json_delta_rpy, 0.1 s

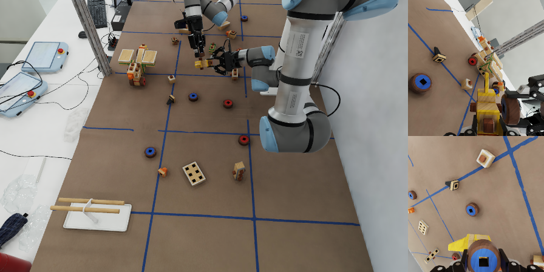R 452 50 185, -17 58 -80, -40 -78 -48, 52. L 402 86 165, 86 -31 -41, 17 -57 80, 31. Camera 385 1124 1007, 2 -57 -82, -100 -4 0

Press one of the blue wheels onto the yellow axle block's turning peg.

{"right": {"position": {"x": 0.0, "y": 0.5, "z": -0.7}, "grip": 0.14}, "left": {"grip": 0.00}}
